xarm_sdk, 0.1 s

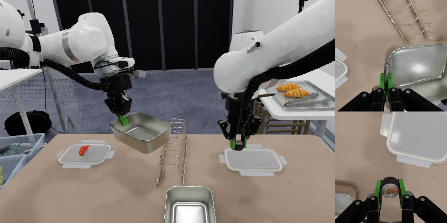R 510 -236 133, -1 0 -100, 22 -98 0, 32. L 570 144 195, -13 -16 -98, -62 -75 21, 6. Camera -138 -65 557, 90 7 -42, 5 -100 -5
right.set_servo_cartesian([509.9, -235.9, 133.2, -179.7, 0.5, 12.6])
right.set_gripper_position(305)
left.set_servo_cartesian([570.0, 144.1, 195.0, 167.8, -0.1, -39.7])
left.set_gripper_position(60)

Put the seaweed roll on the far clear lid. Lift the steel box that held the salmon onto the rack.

right.set_servo_cartesian([533.1, -251.7, 120.6, -179.7, 0.4, 9.1])
right.set_gripper_position(0)
left.set_servo_cartesian([577.3, 130.4, 196.8, 167.9, -0.1, -33.8])
left.set_gripper_position(1)
